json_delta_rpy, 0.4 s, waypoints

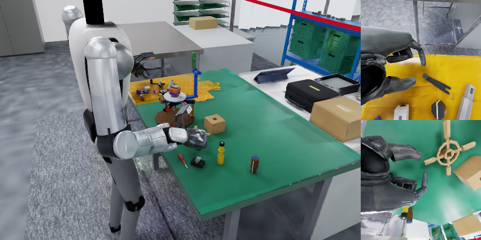R 363 -247 49, 29 54 -79, 90 -44 4, 31, tips 72 132 67, 40 133 143, 26 99 68, 2 107 72, -20 113 68. L 425 513 58, 55 -33 -76, -52 -85 0, 35, tips 52 -123 93, 5 -135 149, -8 -97 68, -29 -99 69, -49 -97 67. Camera -161 -1176 768, 38 77 -51, 90 -44 0

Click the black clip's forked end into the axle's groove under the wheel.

{"right": {"position": {"x": 1.3, "y": -5.9, "z": -1.0}, "rotation": {"roll": 2.8, "pitch": 1.0, "yaw": -3.8}, "grip": 0.33, "thumb": {"thumb_x": -0.5, "thumb_y": 0.3, "thumb_z": -0.5}, "index": {"index_x": -0.1, "index_y": -0.6, "index_z": -0.3}, "middle": {"middle_x": 0.0, "middle_y": 0.0, "middle_z": 0.1}, "ring": {"ring_x": 0.0, "ring_y": 0.1, "ring_z": -0.1}}, "left": {"position": {"x": -0.3, "y": 0.2, "z": -0.8}, "rotation": {"roll": 0.1, "pitch": 0.0, "yaw": 0.1}, "grip": 0.35, "thumb": {"thumb_x": 0.1, "thumb_y": 0.1, "thumb_z": 0.3}, "index": {"index_x": -0.1, "index_y": -0.7, "index_z": 0.3}, "little": {"little_x": 0.0, "little_y": 0.0, "little_z": -0.1}}}
